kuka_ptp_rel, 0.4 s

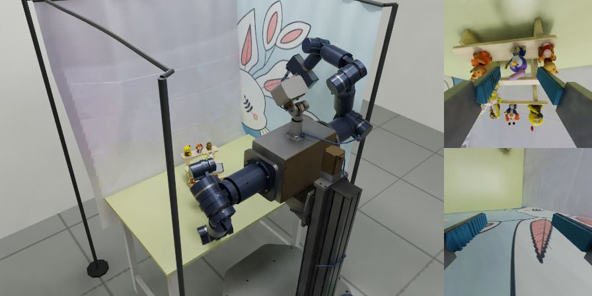R joints -73 -121 84 -113 39 -58 69, 378 -398 491, 55 1 -84, 84 1 55, 92. L joints 58 107 101 87 1 -77 10, 494 74 107, 64 -30 -71, 43 90 0, 52. Camera -773 1010 1345, 63 -53 -56, -64 -77 0

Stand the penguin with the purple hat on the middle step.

R: GRIP(91.6)
L: PTP_REL {A1 -0.32, A2 -0.08, A3 0.37, A4 -4.25, A5 -0.03, A6 3.95, A7 -0.53}
